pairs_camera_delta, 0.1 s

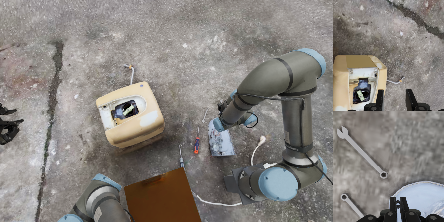R 381 25 1236, 0 36 93, 54 79 -30, 8. L -469 19 552, -10 -11 99, -48 -86 -14, 32. Camera 1245, 0 -36 -93

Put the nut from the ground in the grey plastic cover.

R: position x=+11 y=+71 z=-3 rotation rx=-0.5 ry=+1.5 rz=+3.5 grip=-8 | L: grip=-1
